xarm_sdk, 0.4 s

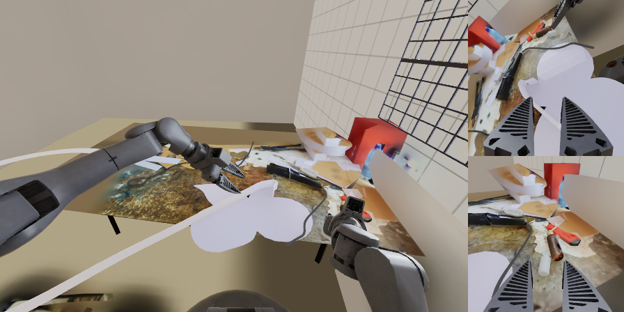R 340 -350 70, 70 -43 -57, -52 -85 0, 61. L 450 4 144, 22 -65 -73, -83 27 -49, 56. Base. Camera -119 26 599, 86 0 -50, 0 -100 1
right.set_servo_cartesian([340.2, -350.5, 70.0, 179.9, -55.1, -31.4])
right.set_gripper_position(431)
left.set_servo_cartesian([449.5, 4.3, 143.8, -146.0, -28.6, -125.8])
left.set_gripper_position(393)
base.move(0.0, 0.0, 0.0)

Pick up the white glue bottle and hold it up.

right.set_servo_cartesian([347.0, -349.7, 47.5, 179.5, -54.8, -31.1])
right.set_gripper_position(437)
left.set_servo_cartesian([449.4, 4.4, 143.6, -146.1, -28.6, -125.8])
left.set_gripper_position(394)
base.move(-0.1, 0.1, 0.0)
